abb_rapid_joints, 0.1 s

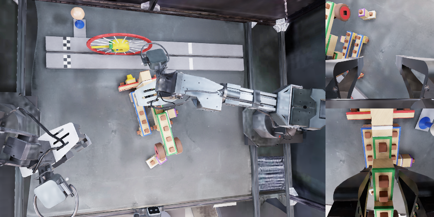R joints -10 28 -26 -1 86 66, 76 24 157, 1 0 -100, 26 -97 0, 31. L joints -17 -48 44 1 58 44, -59 237 248, -16 -56 -81, -51 75 -42, 49. Camera -4 197 870, 7 -27 -96, -2 -96 27
T_ROB_R: MoveAbsJ [-9.8,28.0,-25.9,-1.0,86.3,65.5], vmax, fine, tool0;
T_ROB_R: g_MoveTo 31.0;
T_ROB_L: MoveAbsJ [-16.7,-48.2,44.0,0.7,57.9,44.4], vmax, fine, tool0;
T_ROB_L: g_MoveTo 49.1;

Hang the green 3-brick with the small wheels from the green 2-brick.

T_ROB_R: MoveAbsJ [-9.8,27.8,-24.8,-1.0,85.4,65.4], vmax, fine, tool0;
T_ROB_R: g_MoveTo 0.0;
T_ROB_L: g_MoveTo 49.6;
